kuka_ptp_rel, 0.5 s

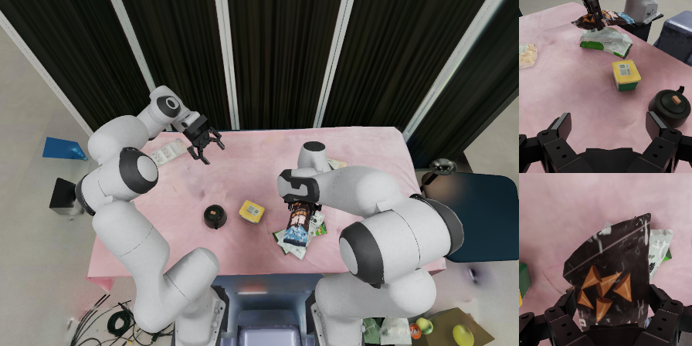R joints 6 -7 12 -153 10 132 -19, 334 -123 121, -24 3 -97, -25 -97 4, 78. L joints 47 40 -44 -94 -12 90 87, 537 226 196, -45 -64 -62, -82 58 0, 85. Camera -148 16 1190, 52 2 -85, 3 -100 -1

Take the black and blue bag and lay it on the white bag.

R: PTP_REL {A1 0.12, A2 0.17, A3 -0.06, A4 -0.07, A5 -0.03, A6 0.32, A7 0.29}
R: GRIP(78.0)
L: PTP_REL {A1 0.09, A2 -0.38, A3 0.00, A4 -0.23, A5 0.00, A6 0.00, A7 0.00}
L: GRIP(84.8)
